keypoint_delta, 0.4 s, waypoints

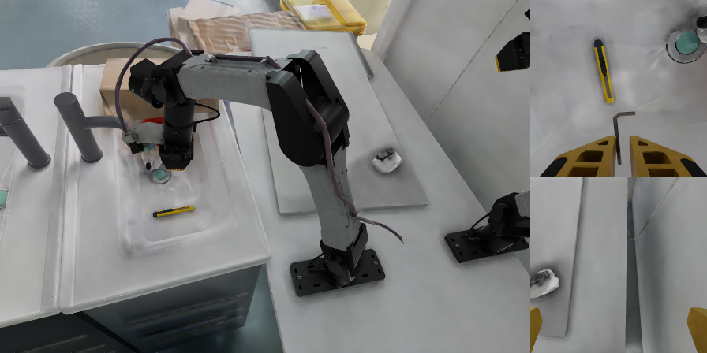R 589 353 592, -11 89 44, 97 1 23, 94. L -140 582 439, -16 98 -6, -13 4 99, 7. Camera 663, 9 81 58, 99 -11 0

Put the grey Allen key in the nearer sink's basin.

R500500500496500499504500501 L528540521480495491482497506
